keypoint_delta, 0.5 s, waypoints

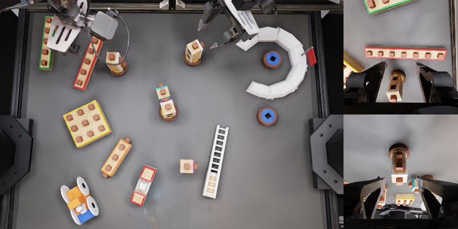R 93 603 282, -43 86 -27, 49 -2 -87, 50. L -228 624 278, 1 100 -9, 29 8 95, 55. Camera 712, 0 99 14, 100 0 0

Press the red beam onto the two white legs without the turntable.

R500500500498500504502499496 L513534507498494527493506518
